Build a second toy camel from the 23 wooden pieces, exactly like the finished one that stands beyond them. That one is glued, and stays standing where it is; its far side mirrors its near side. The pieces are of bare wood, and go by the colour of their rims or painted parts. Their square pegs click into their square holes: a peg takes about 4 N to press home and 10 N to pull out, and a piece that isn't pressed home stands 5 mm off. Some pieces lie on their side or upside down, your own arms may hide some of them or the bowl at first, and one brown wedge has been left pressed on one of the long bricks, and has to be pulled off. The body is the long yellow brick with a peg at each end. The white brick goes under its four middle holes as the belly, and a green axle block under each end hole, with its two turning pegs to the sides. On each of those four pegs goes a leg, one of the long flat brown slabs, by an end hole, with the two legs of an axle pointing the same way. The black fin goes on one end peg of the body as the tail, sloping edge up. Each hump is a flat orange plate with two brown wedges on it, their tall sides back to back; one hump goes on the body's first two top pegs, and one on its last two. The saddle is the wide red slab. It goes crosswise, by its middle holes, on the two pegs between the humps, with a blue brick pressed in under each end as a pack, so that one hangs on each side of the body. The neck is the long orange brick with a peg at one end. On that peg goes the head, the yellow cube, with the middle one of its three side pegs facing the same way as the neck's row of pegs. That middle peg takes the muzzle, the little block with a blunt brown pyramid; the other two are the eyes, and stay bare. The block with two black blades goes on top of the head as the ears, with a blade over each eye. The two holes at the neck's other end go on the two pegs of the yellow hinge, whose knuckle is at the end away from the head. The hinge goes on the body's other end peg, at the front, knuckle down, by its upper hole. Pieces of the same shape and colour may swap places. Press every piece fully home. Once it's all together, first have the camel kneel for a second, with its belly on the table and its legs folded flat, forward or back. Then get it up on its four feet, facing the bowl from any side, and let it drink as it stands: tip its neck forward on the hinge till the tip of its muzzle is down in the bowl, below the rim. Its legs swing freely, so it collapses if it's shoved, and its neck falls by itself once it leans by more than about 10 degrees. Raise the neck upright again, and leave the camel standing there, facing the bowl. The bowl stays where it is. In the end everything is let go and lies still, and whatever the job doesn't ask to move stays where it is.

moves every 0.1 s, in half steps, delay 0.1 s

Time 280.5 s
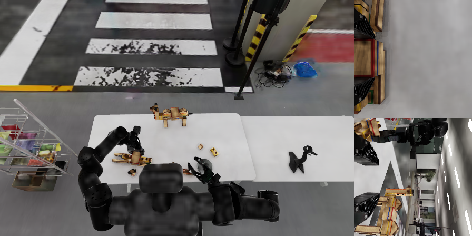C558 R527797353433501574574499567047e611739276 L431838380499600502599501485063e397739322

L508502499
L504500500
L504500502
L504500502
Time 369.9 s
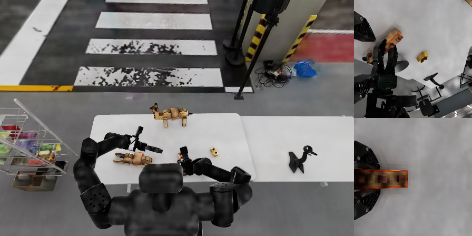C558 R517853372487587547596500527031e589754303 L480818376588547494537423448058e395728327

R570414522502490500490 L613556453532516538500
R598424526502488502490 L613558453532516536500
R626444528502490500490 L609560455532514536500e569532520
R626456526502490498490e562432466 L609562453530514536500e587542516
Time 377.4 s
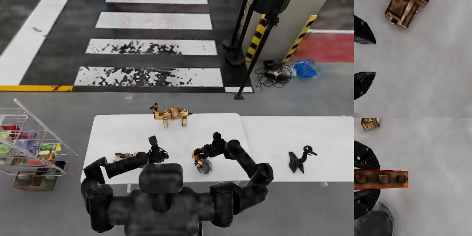C558 R540831373451587509579548461031e603739302 L476827365507597523590484540048e398753311

R411500484458548529490 L410500510484432495500
R407500482458546531490 L411502512484432495500
R405502482458544531490 L416510509482432497500
R405502482460544529490 L419516511482430497500
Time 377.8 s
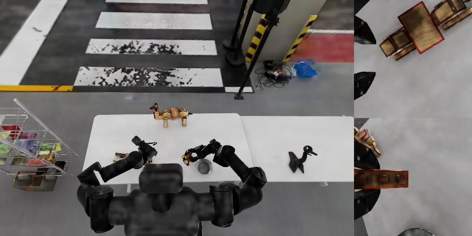C558 R522831370436577503548543423031e598748300 L458827367501599513560489579048e394754305

R401504482460546529490e449568453 L434528508484430495500e504502504
R399504480460546531490e436576442 L446538505484430497500e513502511
R393508483458550535490 L470540506490460501500
R399512486458548531490 L492540505498488500500
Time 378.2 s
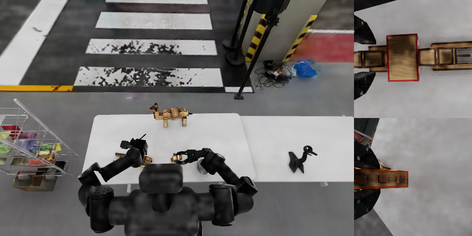C558 R502833366423563506510522403031e587760292 L445833369500600501517499599048e395755305

R393528487467536524490e401560456 L498524500
R385542489477526519490e386554467 L500510496e493486514
R420542497487514511490 Le489478521
R458532507496506504490 L496496506
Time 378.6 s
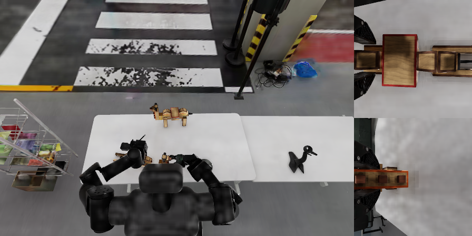C558 R480840363416553512486500401031e570771285 L445837368500600500514500599048e396755305

R489514515
R495500508e480506497
R499494508e486504493
R498494506
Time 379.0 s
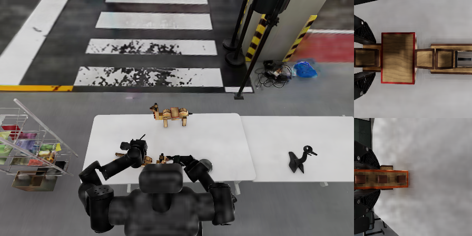C558 R477844363416553512485500401031e564772285 L445837369500600501514499599048e395754307

R500496506
R500496506
R500498504
R500498504
R500498504
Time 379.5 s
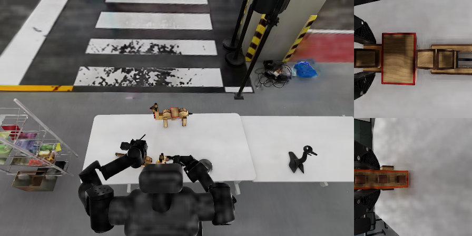C558 R477843363416552513485499401031e563773285 L445837369500600501514499599048e395753307

R500498504
hold
hold
hold
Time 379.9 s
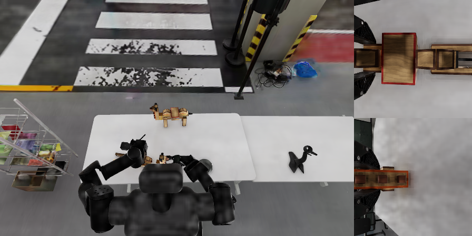C558 R477843364416552513485500401031e563772285 L445837369500600501514499599048e395753307

hold
L500518500498500500507
L500532500498500500507
L500530496498502500505
L500526494
L500524496e501496508
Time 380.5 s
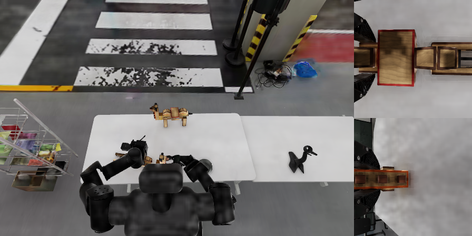C558 R477843364416552513484500401031e563773285 L445841369500600500515500599054e397754307

L502522496e501494510
L496512502
L496512502
L502514500
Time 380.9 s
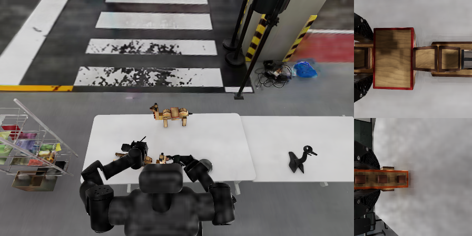C558 R477843364416552513484500401031e563773285 L445845369500600500515500599054e397754308

L502514498
L502514496
L502514496
L502510496
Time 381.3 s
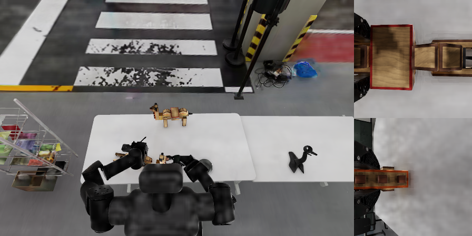C558 R477843364416552513484500401031e563773285 L444847370500600500515500599054e398754308

L502504496e498494506
L502502498e496494506
hold
hold
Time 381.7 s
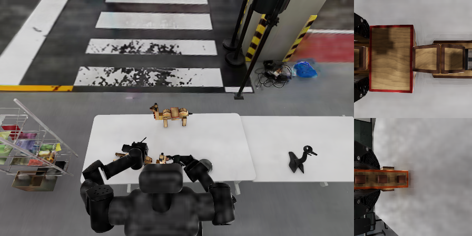C558 R477843364416552513484500401031e563772285 L445848369500600500515500599054e398754309

hold
hold
L500500500500500500462
L500500500500500500462
L500500498500500500471
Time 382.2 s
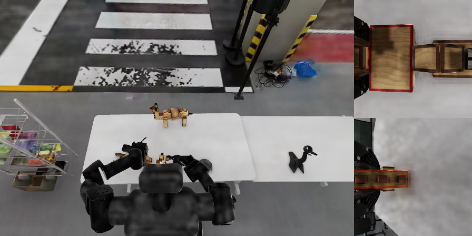C558 R477843364416552513484500401031e563773285 L445848369500600500515500599039e398754309

L500500498500500500486
L500500500500500500486
L500500500500500500486
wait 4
R490500501
R478502503
R482502501
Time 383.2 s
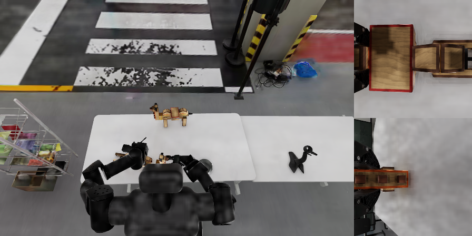C558 R476843364416552513484500401031e562773285 L445848369500600500515500599031e398754309

R484502499e469508492
R486504501e467508490
R480500499
R494504498
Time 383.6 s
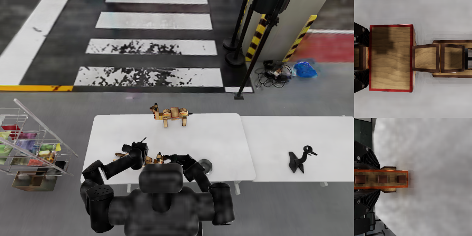C558 R472843365416552513485500401031e557774285 L445848369500600500515500599031e398754309

R492504499
R488502501
R488500501
R492504501
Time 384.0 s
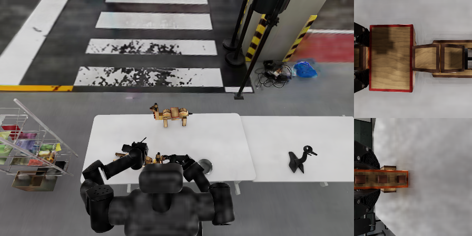C558 R470843365416552513484500401031e556774285 L445848369500600500515500599031e398754309

R496506500
R496504498
R498504498
R498504498
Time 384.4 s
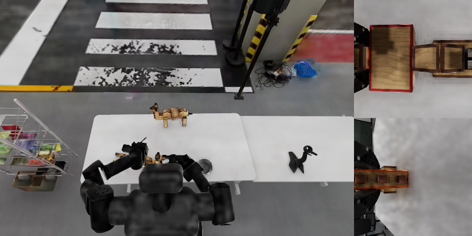C558 R470844366416552513484500401031e555774286 L445848369500600500515500599031e398754309

R498504496
R500504496
R500504496
R500504496
R500504496
R500502496
R500502496
R500502496
R502502498
R502502498
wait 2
R500502498
R498502496500498498490
R496502496
R496502498
R496502498
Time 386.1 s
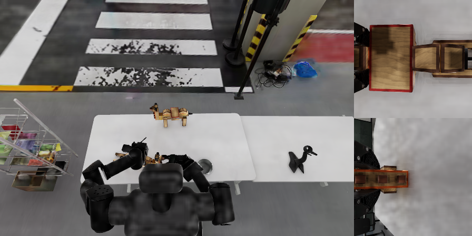C558 R469844365416552513485500401031e555774286 L445848369500600500515500599031e398754309

R494502498
R494502498
R492502501
R494502500
R494502500
R496502500
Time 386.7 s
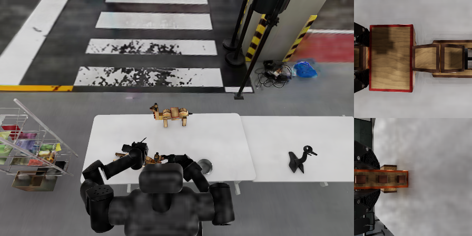C558 R468844365416552513485500401031e555774286 L445848369500600500515500599031e398754309

hold
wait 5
R496502500500500498490
R492504503500500496490
R490504503
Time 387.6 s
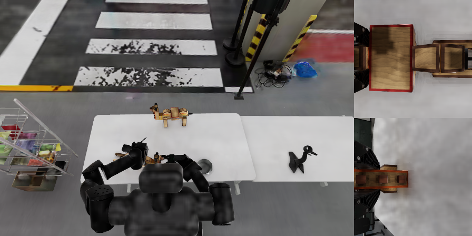C558 R467844365416553513485500401031e554774286 L445848369500600500515500599031e398754309

R490504501
R490504501
R490504503
R488504503
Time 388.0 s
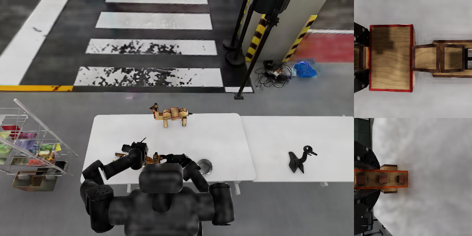C558 R466844366417554512485500401031e553774287 L444848369500600500515500599031e398754309

R486504501500500502490 L504500500
R484502501 L506500498
R500500500500500500490 L504500500
R500500500 L506500500
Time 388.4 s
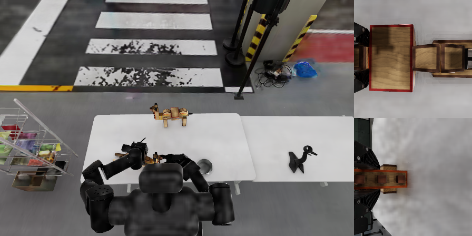C558 R465845366417554512486500401031e553774288 L444848369499600500514500599031e398754309

R512498497 L506500498
R510498499 L506500498
R508498499
R504498502
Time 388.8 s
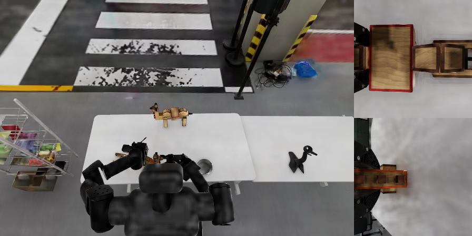C558 R466845366417554512486500401031e553774287 L445848369500600500515500599031e398754309

R504498502
R504498502500500502517 L500500502500500500517
R504498502500500502517 L500500502500500500517
R502498504502500502514 L498500502500500500514
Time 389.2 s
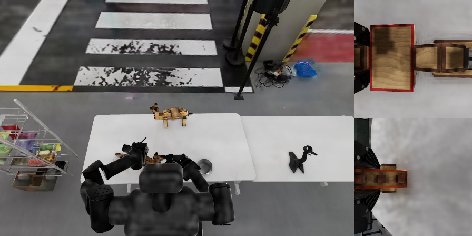C558 R466845365417554512486500401037e553774287 L445848369500600500515500599037e398754309

R499492508502500502506 L492500501500498500506
R500496506 L494500500
R500496506 L496500500
R498496504
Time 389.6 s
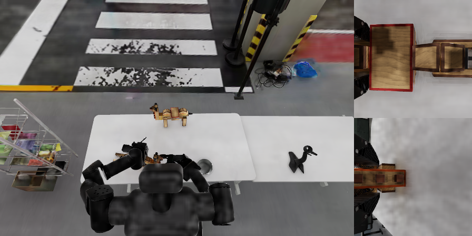C558 R466845365417554512486500401047e553774287 L445848369500600500515500599047e398754309

R500498504
R500498502
hold
R508486497 L500486500
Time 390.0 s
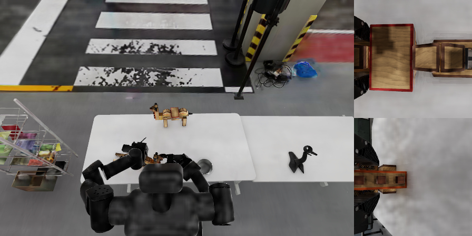C558 R466845366416554512486500401047e554774287 L445848369500600500515500599047e397754309

R516472497 L500472500
R542466495 L500454502500500496500
R562464494 L502444502499500492500
R602474497 L500438504498500468500
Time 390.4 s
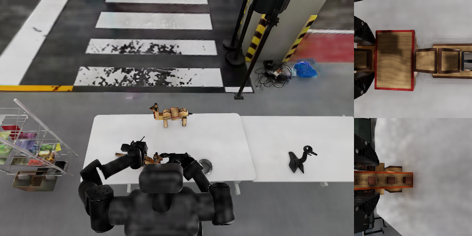C558 R472839365416553512486500401047e558774284 L445842368502600499514501599047e394752308

R624480498 L502436506497502448500
R558482498e508502469 L489474511500498468500
R470474494e462512476 L498512506501500492500
R407468492 L508520495
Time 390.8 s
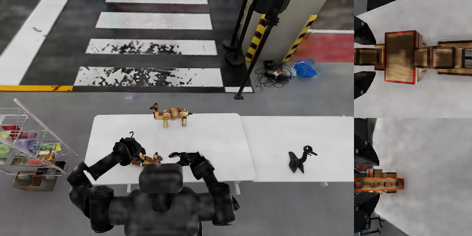C558 R487835365417555512486500401047e565773280 L445834369525597497514499599047e386748303

R414488496 L502508498e510514493
R446496495 Le507512492
R478496497 L504502498
hold
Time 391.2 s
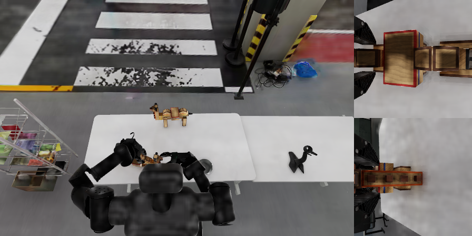C558 R473832364416553512486500401047e557774279 L445836369525597497515500599047e387751302

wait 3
L502518500500500500508
L504532500500500500508
L504530498500498500507
L502526496
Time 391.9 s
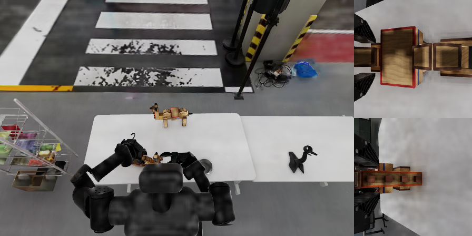C558 R474832364416554512486500401047e557774279 L446839369526597497515499599053e389752302

L502524498
L502522496
L502516498e514514495
L502514498e514514493
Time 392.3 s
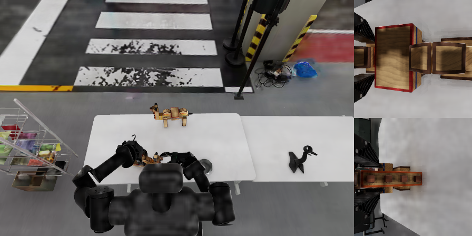C558 R473832364416554512486500401047e557774279 L447843369525597497514499599055e390753302

L504516496
L500514498
L500512500
L502512500
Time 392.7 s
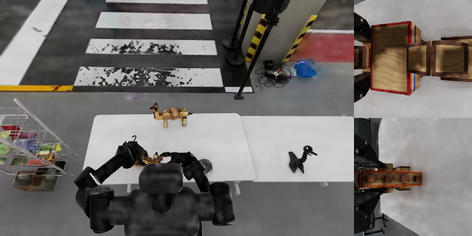C558 R473832364416554512486500401047e557774279 L447846369526597497514499599055e392755301

L502508498
L500504498
hold
hold
L500502498500500500461
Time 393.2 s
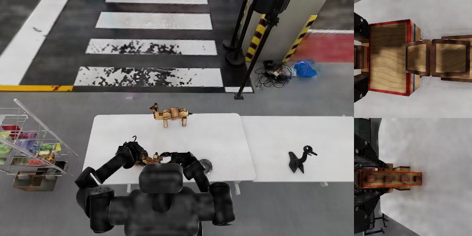C558 R473832364416554512486500401047e557774279 L447847369526597497514499599055e393755301

L500502498500500500461
L500502498500500500470
L500500500500500500486
L500500500500500500486
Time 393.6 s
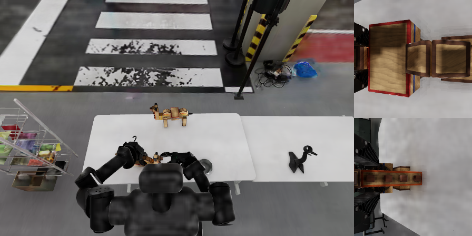C558 R473832364416554512486500401047e557774279 L447847369526597497514499599031e393755301

L500500500500500500486
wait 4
R516504499
R530506496
R550512493
R557516488
R571516489507490490500
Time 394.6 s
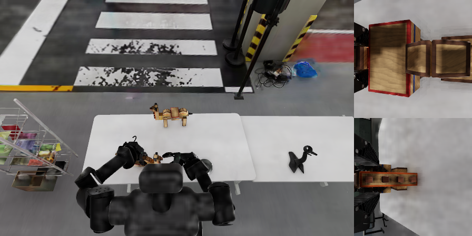C558 R480833364416553512486501401047e561774279 L447847369526597497514499599031e393755301

R581514487517480481500
R602498493528468472500
R616486497534458468500
R629478504538456466500e579466513
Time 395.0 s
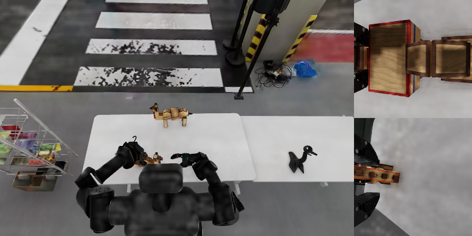C558 R498835361424564506505516401047e573770279 L447847369526597497514499599031e393755301

R629476504538456464500e575460509
R631472504538458466500
R633470506536458464500
R631470508536458464500
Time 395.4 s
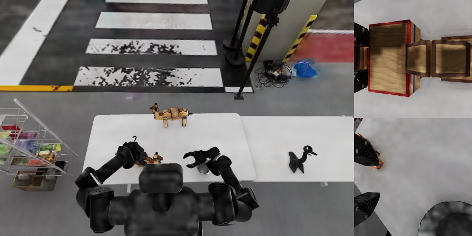C558 R524830361441581504542535416047e590761281 L447847369526597497514499599031e393755301

R629468508538458466500
R631468506536458466500
R630470502536456464500
R628470502536456464500
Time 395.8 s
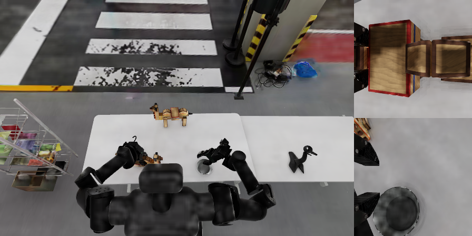C558 R551825363461591513574539445047e604747281 L447847369526597497514499599031e393755301

R626468500536456464500
R622468500536456464500
R616470499536456464500
R604472495534456464500e522452440
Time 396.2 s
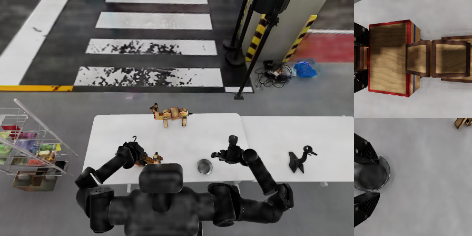C558 R577818366479593530595527482047e615732276 L447847369526597497514499599031e393755301

R594476490534456464500e507474427
R562482492528466470500
R535490490523474477500
R509498491511484489500
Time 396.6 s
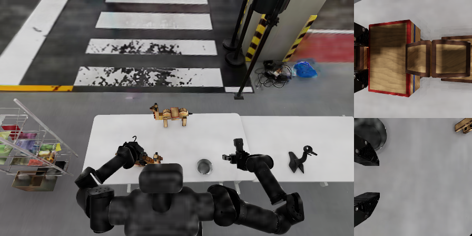C558 R594814366491589546599505511047e617726265 L447847369526597497514499599031e393755301

R499502488
hold
hold
hold
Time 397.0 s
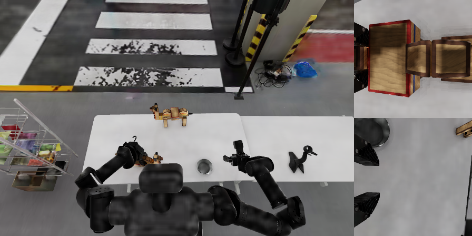C558 R596813365492586549598499518047e617725261 L447847369526597497514499599031e392755301

hold
L500496500
L500490500
L500476500
L502464502
L504452506
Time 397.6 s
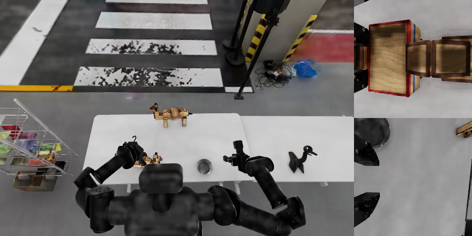C558 R595813365491587549598499518047e617725261 L447845367525597496514500599031e391755301

L505444508
L505438510
L505436510
L505436510
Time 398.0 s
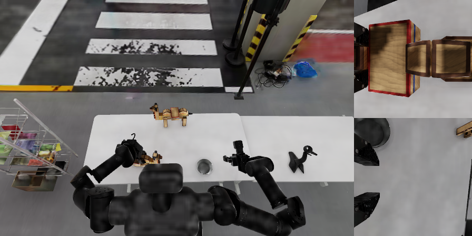C558 R595813365491587549598499518047e617725261 L447836367525597496514501599031e389752300

L505438510
L505442508
L505446508
L511454509
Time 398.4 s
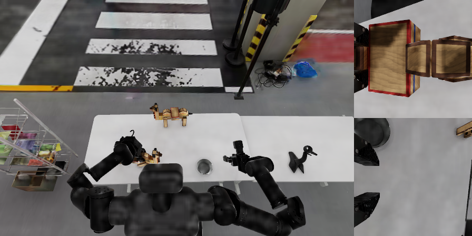C558 R595813365491587549598499518047e617725261 L447826368525597496514501599031e386750301

L515460511502502500490
L529474512502506500490e506486526
L541484515502508498490e514488533
L553490517502510498490
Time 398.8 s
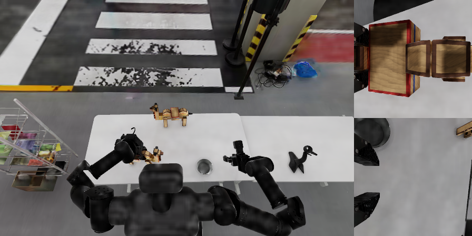C558 R595813365491587549598499518047e617725261 L450821368525597495516501599031e387748304

L559492520502510500490
L570492522502512500490
L572492523502512500490
L545492517502506500490
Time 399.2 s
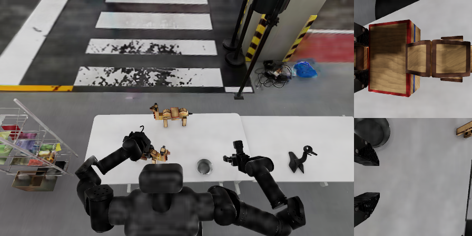C558 R595813365491587549598499518047e617725261 L461821371525597494522500597031e393749310

L547492517500506500490e528486536
L557494520500510500490e541484543
L555488520502510500490
L553492521502508500490
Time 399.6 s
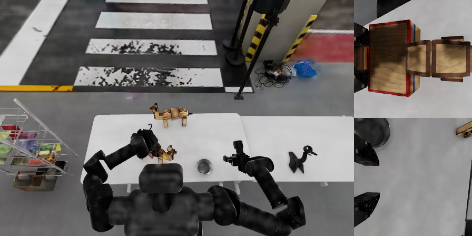C558 R595813365491587549598499518047e617725261 L474821374525597492529500596031e402748318

L562496522502510500490
L559492518502510498490
L557492518502510500490
L562494522500510500490
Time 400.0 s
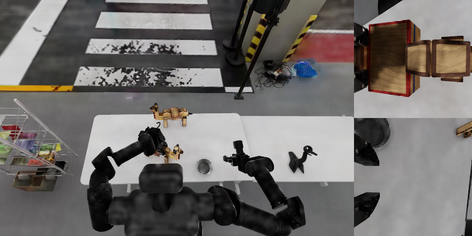C558 R595813365491587549598499518047e617725261 L485821377524597491535500594031e412748323

L557490516500510500490
L553492519502508500490
L557494520502508500490
L551492517502508500490e544478523
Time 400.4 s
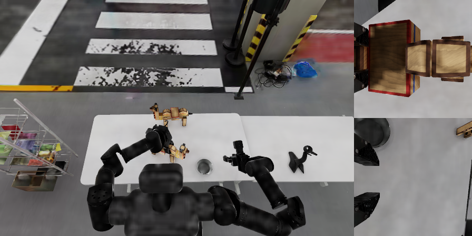C558 R595813365491587549598499518047e617725261 L496821380523597489541500591031e422746327

L541492515500506500490e537478520
L533494518502506500490
L539494514502506498490
L525494508
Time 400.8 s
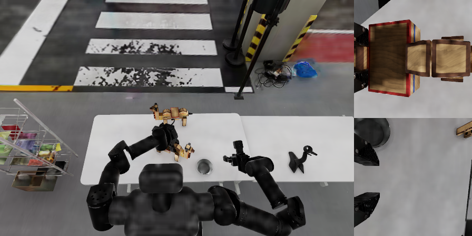C558 R595813365491587549598499518047e617725261 L504821382523597488545500589031e431743331

L521494509500504500490
L521494509
L523492509
L519494509502502500490
